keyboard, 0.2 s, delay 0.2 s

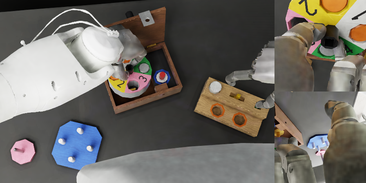R 254 689 195, -12 99 -12, 72 0 -69, 61, tips -55 -63 199, -54 -134 198, -22 -77 97, -3 -81 91, 17 -86 82. L -20 768 277, -6 99 -13, 45 15 88, 18, tips -41 88 192, -40 114 193, -17 81 98, 1 83 91, 21 85 83. Camera 899, 0 96 27, 100 0 0

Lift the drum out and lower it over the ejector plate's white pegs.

R> x1 L> a17 r5 s21 e4 x18
